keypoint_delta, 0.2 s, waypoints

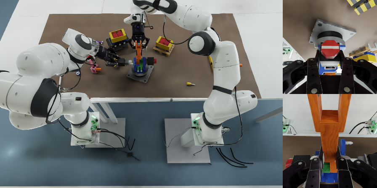R -27 785 639, 3 48 -88, -100 2 -3, 23. L -155 849 627, 71 70 3, -3 -1 100, 39. Camera 982, -2 91 42, 100 2 0

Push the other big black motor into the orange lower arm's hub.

R500502500479502501525501503 L511498503498504463496504540
